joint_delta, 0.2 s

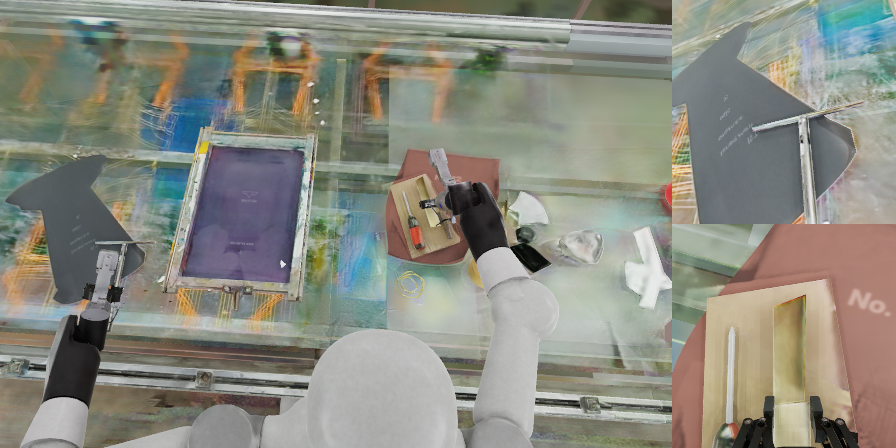R joints 84 19 -106 -31 99 48 3, 686 -213 54, 44 12 -89, 26 -96 0, 30. L joints -91 105 117 -90 -65 22 3, 356 686 83, 61 38 -69, 7 -90 -43, 31. Camera 23 53 1254, 43 1 -90, 6 -100 1

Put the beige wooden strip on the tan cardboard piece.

R490490496517495493510470 L500500500500500500500501
